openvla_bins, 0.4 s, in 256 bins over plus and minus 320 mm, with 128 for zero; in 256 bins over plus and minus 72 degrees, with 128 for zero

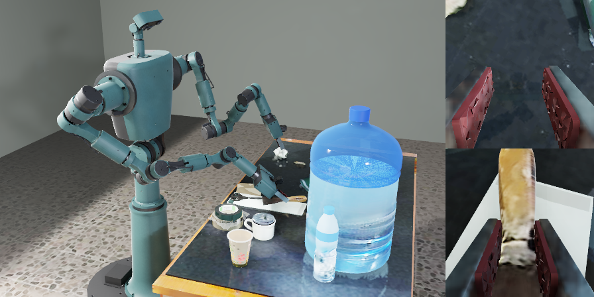R 237 188 1911, 76 61 21, -1 34 -94, 17. L 252 -14 2174, 42 83 37, 15 33 -93, 28. Camera 871, 0 -94 -34

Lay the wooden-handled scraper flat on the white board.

128 132 130 128 128 128 0 128 128 128 128 128 128 83
